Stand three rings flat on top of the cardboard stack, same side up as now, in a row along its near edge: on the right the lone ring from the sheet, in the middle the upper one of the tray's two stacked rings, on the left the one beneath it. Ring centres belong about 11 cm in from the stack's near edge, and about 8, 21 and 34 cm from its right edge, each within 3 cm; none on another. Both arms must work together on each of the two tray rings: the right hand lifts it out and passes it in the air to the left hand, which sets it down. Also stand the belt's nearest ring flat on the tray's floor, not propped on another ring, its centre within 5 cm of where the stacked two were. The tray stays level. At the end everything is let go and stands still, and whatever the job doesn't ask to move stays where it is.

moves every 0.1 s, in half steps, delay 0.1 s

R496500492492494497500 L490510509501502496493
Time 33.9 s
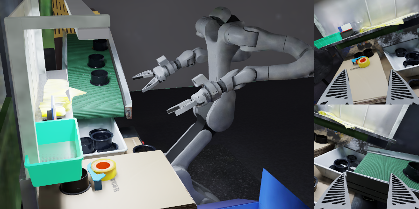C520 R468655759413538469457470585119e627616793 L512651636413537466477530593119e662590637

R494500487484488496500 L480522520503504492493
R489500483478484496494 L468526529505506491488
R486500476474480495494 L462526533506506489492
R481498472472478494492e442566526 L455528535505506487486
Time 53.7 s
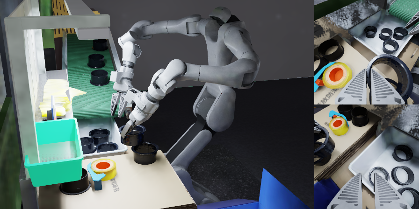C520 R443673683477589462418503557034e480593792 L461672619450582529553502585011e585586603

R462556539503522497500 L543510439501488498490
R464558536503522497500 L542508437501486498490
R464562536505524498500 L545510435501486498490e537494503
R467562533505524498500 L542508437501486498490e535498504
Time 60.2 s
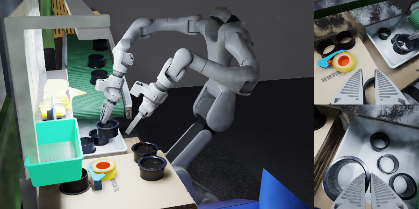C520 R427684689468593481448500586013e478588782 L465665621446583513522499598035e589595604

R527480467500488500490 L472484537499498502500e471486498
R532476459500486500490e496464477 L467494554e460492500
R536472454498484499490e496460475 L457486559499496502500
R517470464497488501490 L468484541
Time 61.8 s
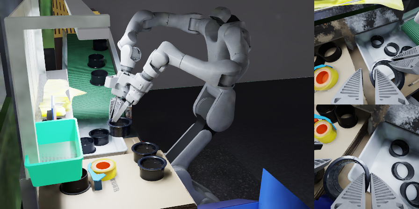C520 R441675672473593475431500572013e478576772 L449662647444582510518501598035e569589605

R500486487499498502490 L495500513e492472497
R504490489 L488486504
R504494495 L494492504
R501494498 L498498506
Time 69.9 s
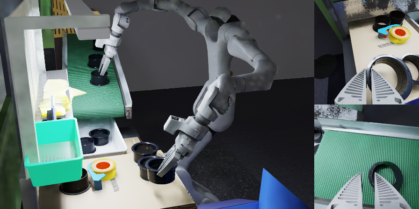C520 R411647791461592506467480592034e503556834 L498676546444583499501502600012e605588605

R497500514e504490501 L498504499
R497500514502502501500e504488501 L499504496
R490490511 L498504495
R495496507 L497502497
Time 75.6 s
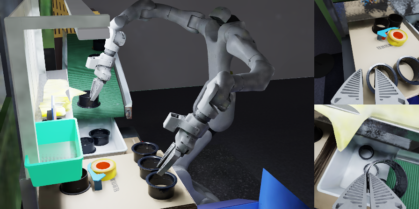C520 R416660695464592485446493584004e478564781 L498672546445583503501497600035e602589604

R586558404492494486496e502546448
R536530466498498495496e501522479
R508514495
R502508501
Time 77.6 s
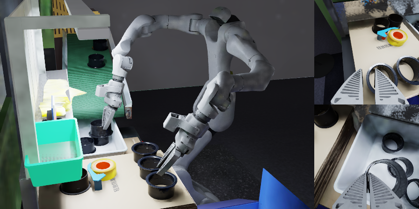C520 R430690677472594479443502582004e479583769 L498672546445583503501497600035e602589604

R502574501
R500576500
R501576503
R501574503
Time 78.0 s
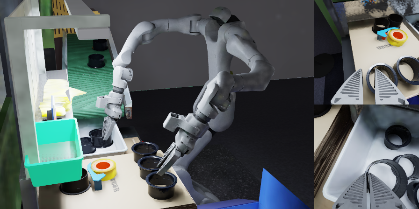C520 R430704677473594479444502582004e481592766 L498672546445583503501497600035e602589604

R502576501
R502554501
R504542501
R497542501
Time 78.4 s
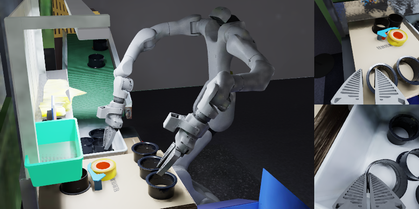C520 R430716677473594479444502583004e484599763 L498672546445583503501497600035e602589604

R499534502
R502522501
R499510502500500500522
R497504501500500500522
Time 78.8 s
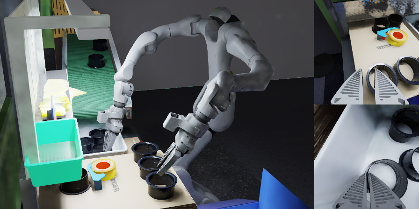C520 R430722677473594479444502583007e485603761 L498672546445583503501497600035e602589604

R497502501502500501516
hold
hold
hold
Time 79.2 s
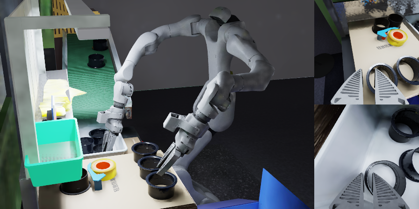C520 R430722677472594479444502583024e486603760 L498672546445583503501497600035e602589604

hold
R499476502
R499452502
R495422496497500501508
R492408497497500501508
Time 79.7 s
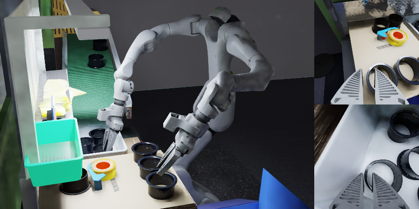C520 R431717678473594480444501583026e484599762 L498672546445583503501497600035e602589604

R489398496499500502514
R491394497499500502512
R493402495499500502515
R492410497499500502510
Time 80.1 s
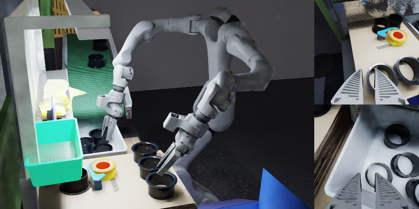C520 R431699678473594480444502583042e480589767 L498672546445583503501497600035e602589604

R493446495499500502505
R493476495
R499492497
R499494497
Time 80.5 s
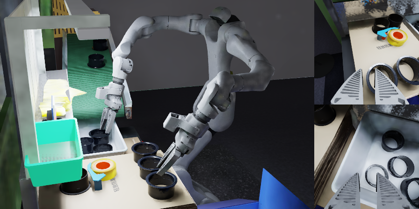C520 R430690678473594480444501583048e479584768 L498672546445583503501497600035e602589604

R499494497
R499494496
R499494497
R501496498
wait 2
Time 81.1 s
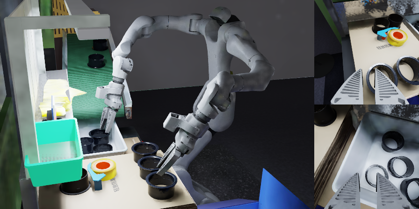C520 R430690677472594480444501583048e479583768 L498672546445583503501497600035e602589604

hold
hold
hold
hold
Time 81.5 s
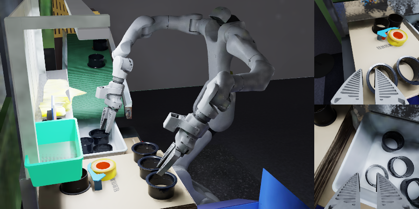C520 R430690677472594480444501583048e479583768 L498672546445583503501497600035e602589604

hold
hold
hold
hold
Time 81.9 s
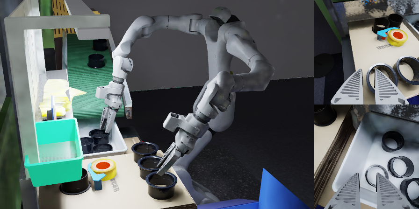C520 R430690677472594480444501583048e479583768 L498672546445583503501497600035e602589604

hold
hold
hold
hold
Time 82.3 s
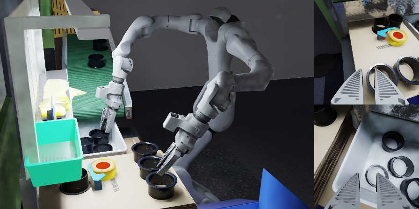C520 R430690677472594480444501583048e479583768 L498672546445583503501497600035e602589604

done
